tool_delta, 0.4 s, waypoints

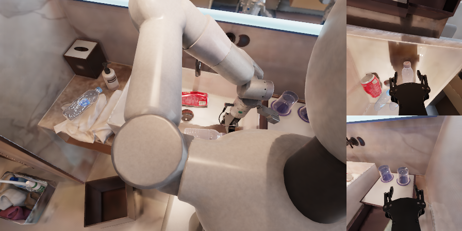R 591 609 317, 2 29 96, 100 0 -2, 71. L 206 677 355, -10 99 1, -5 0 -100, 70. Camera 804, -1 85 53, 100 1 0

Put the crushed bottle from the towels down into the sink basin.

L366416469496502464501
